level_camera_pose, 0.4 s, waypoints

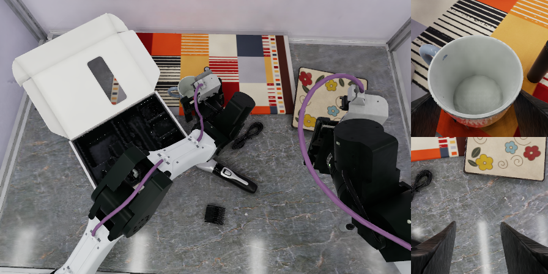R 244 536 185, 15 60 79, 99 -5 -16, 48. L -39 718 397, -54 17 82, 84 1 55, 70. Camera 757, 0 94 35, 100 0 0
R561634296515560579599495484048 L490679349446517582584501555070

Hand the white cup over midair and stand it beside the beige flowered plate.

R554633299504565576600493501036 L490678349446518582584501555030
